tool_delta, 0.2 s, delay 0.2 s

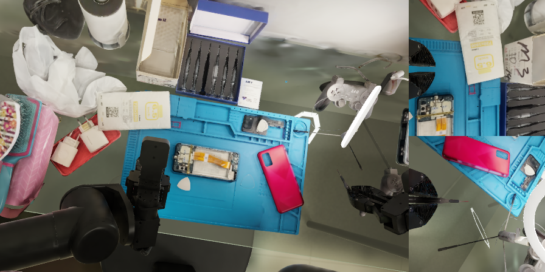R 518 928 -48, -34 90 28, 86 17 48, 9. L 17 911 28, 7 89 45, 99 0 -15, 8. Camera 1001, 15 98 10, 99 -15 0

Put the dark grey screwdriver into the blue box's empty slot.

R587447503500504553491 L500500500500500500501
